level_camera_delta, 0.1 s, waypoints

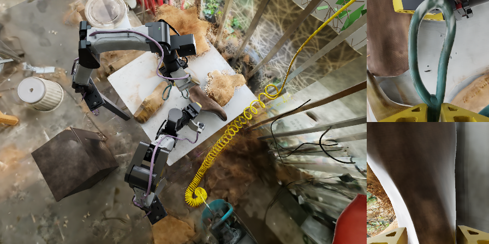R 68 858 234, 69 38 62, -28 93 -26, 35. L -23 738 315, 20 93 -32, -85 0 -53, 9. Camera 912, 0 98 19, 100 0 0

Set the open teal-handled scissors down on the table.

R508511482492508500501 L500500500500500500491
